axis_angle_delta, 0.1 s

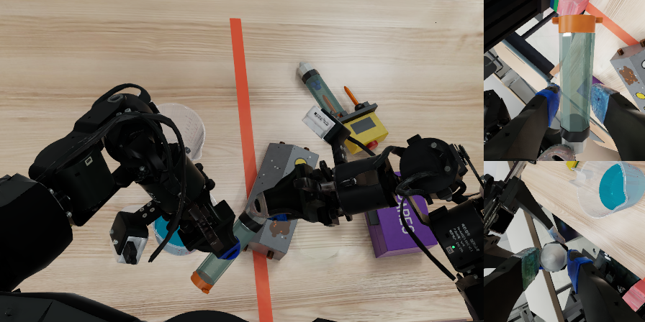R 210 41 209, 0 79 -61, 13 -60 -79, 23. L 176 78 181, -42 -58 -70, 75 21 -63, 27. Camera 1 202 865, 37 -20 -91, -8 -98 18

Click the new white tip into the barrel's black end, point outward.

right position: 0.0 0.0 0.1; rotation: 0.61 0.10 0.79 0.7; gripper: 4.2
left position: 0.0 0.1 0.0; rotation: -0.78 -0.56 0.29 0.4; gripper: 0.0
